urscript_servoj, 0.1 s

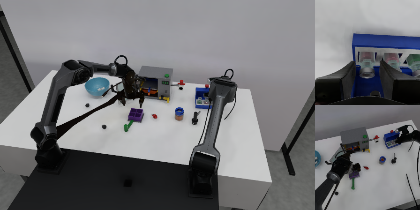R joints -16 143 -103 23 30 -41, 567 -366 52, 49 10 -86, -18 98 0, 36. L joints -35 127 -92 9 52 -39, 397 67 97, 17 -1 -98, 1 100 -1, 86. Camera -498 -229 888, 75 13 -65, 18 -98 0
servoj([-0.2859, 2.5001, -1.7903, 0.4020, 0.5239, -0.7081]) # right
rq_move(163) # right
servoj([-0.6116, 2.2210, -1.6105, 0.1643, 0.9038, -0.6767]) # left
rq_move(35) # left

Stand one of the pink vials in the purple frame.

servoj([-0.2841, 2.5038, -1.8075, 0.3853, 0.5413, -0.6915]) # right
rq_move(181) # right
rq_move(33) # left
